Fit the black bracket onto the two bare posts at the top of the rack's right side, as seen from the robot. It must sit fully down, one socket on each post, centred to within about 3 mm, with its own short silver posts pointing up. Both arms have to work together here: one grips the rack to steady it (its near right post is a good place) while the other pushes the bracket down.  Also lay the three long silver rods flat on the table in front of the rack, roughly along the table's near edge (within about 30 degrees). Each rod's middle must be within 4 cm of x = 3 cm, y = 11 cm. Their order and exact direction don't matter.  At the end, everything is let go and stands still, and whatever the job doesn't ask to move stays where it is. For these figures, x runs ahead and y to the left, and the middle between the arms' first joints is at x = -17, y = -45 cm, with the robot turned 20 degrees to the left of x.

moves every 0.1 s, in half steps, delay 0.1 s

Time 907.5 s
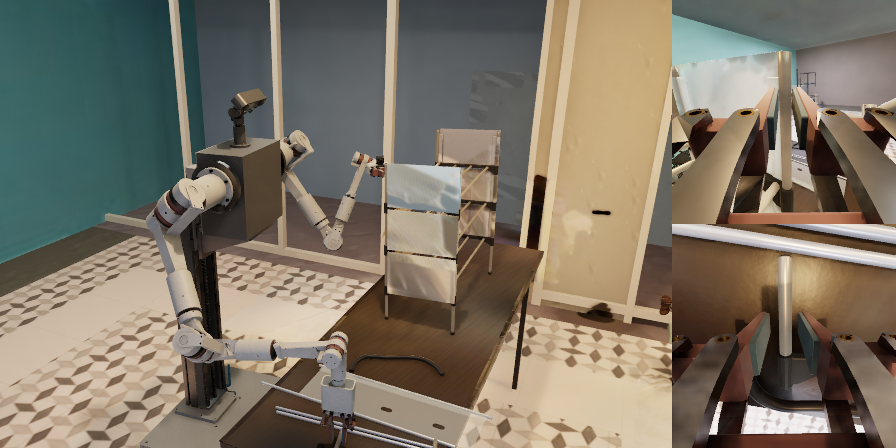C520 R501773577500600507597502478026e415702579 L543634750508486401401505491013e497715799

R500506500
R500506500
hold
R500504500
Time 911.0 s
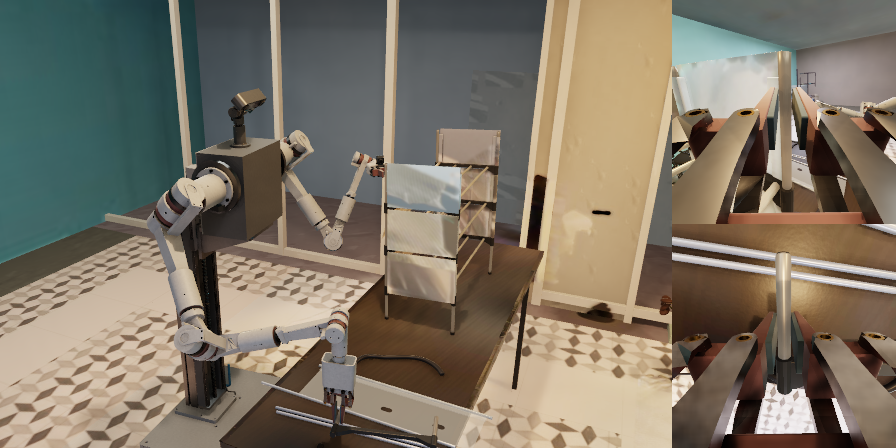C520 R502756581500600509597502478012e419699577 L543634750508486401401505491013e497715799

R517424564522502490490
R519416570524502489490
R518416572526500490490
R520414573526500490490
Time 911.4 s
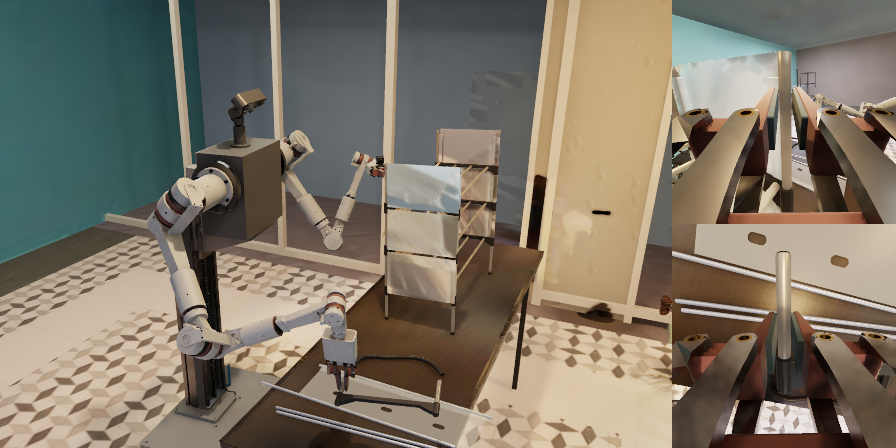C520 R505739596506596527597500477012e422699579 L543634750508486401401505491013e497715799

R520416572524502489490
R519414576526502489490
R519418576526500490490
R519416576526500490490
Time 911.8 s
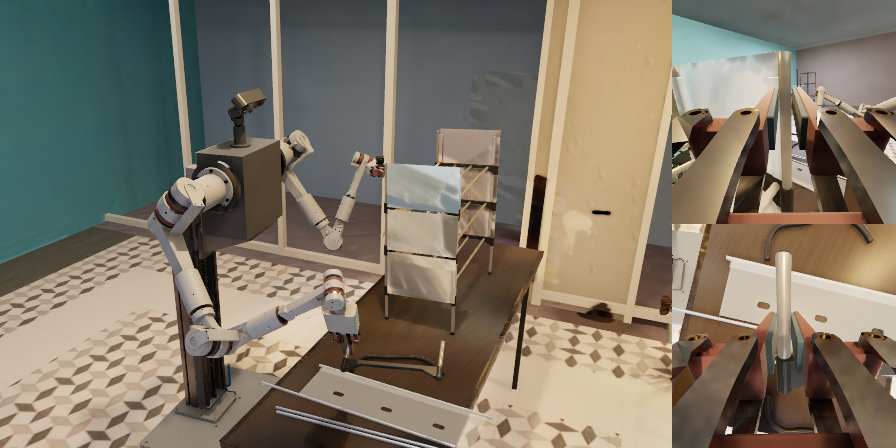C520 R509721612514588545597498475012e428700583 L543634750508486401401505491013e497715799

R519416576526502489490
R519418576526502489490
R517418577526500490490
R517418577526500490490
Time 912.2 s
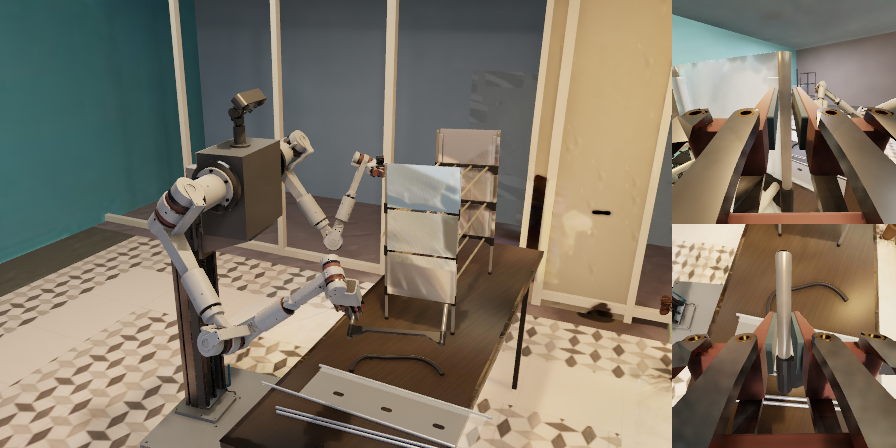C520 R514703629521576561596496473012e434700590 L543634750508486401401505491013e497715799

R520418578524500491490
R518420579524500491490
R518420579526500489490
R518420579526500489490
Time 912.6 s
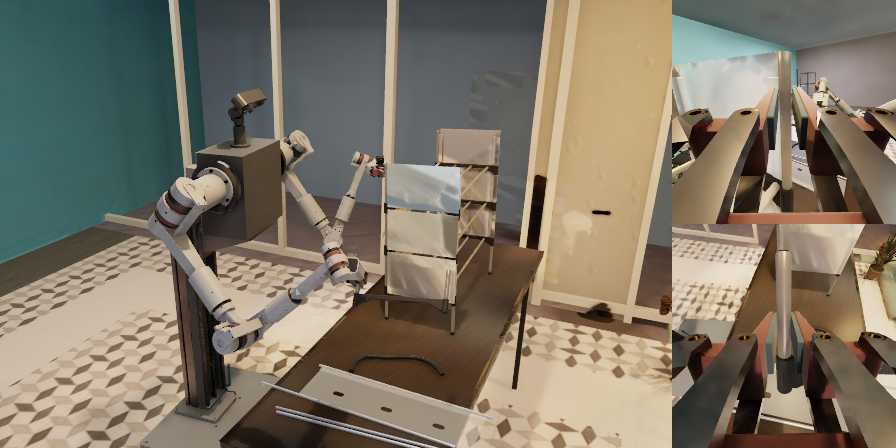C520 R517685646526561575596495471012e442701600 L543634750508486401401505491013e497715799

R517418581526500490490
R518418583526500490490
R517420581526500490490
R515422582526500490490
